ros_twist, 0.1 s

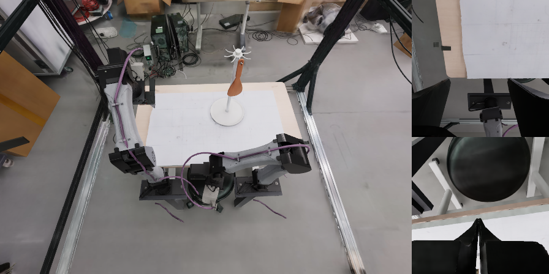R 35 -21 67, -3 1 -100, 24 97 0, 0. L 277 278 318, 46 0 -89, 0 -100 0, 87. Camera -196 29 911, 47 -1 -88, -3 -100 0

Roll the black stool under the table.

right_twist: {linear: {x: -0.002, y: -0.003, z: -0.245}, angular: {x: -0.01, y: 0.01, z: 0.07}}
right_gripper: {position: 0.000}
left_twist: {linear: {x: 0.000, y: 0.000, z: 0.000}, angular: {x: 0.00, y: 0.00, z: 0.00}}
left_gripper: {position: 0.087}
